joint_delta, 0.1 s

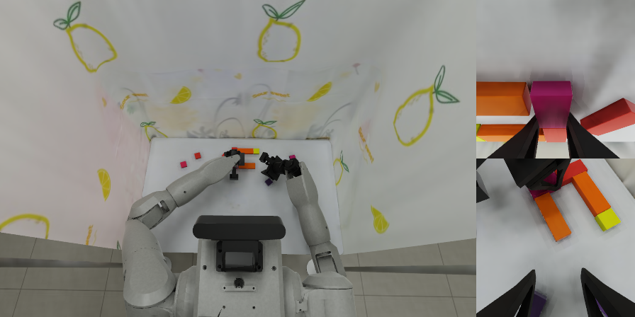R joints -3 -20 13 101 29 -39 68, 534 -123 72, 29 54 -79, 89 -46 1, 50. L joints 39 27 -67 -85 -74 -32 65, 604 31 16, 35 -1 -94, 1 100 0, 29. Camera 72 -6 1290, 39 2 -92, 1 -100 -1

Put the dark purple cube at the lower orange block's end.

R561528466553511438448504 L500500500500500500500471
